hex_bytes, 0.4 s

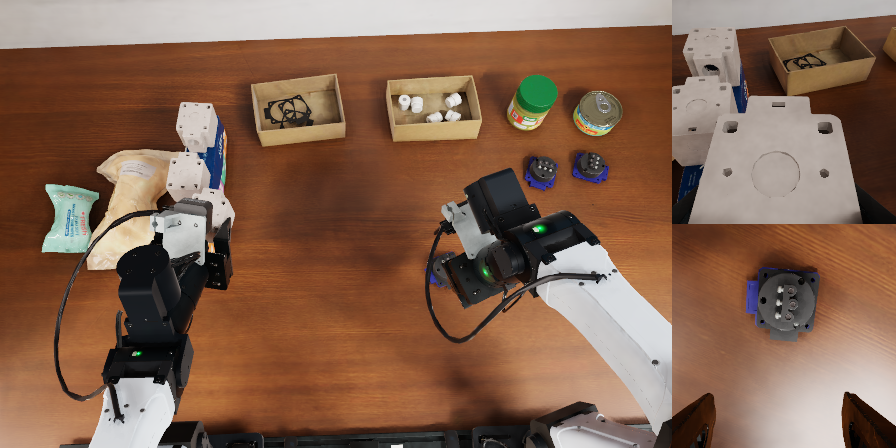R 190 795 230, -10 98 15, 90 2 44, 60. L -190 741 292, 14 43 89, 99 -1 -15, 54. Camera 900, -1 93 36, 100 1 0

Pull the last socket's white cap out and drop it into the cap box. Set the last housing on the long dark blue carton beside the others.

7927C49717E679B88060C74060E81991E7ED782960
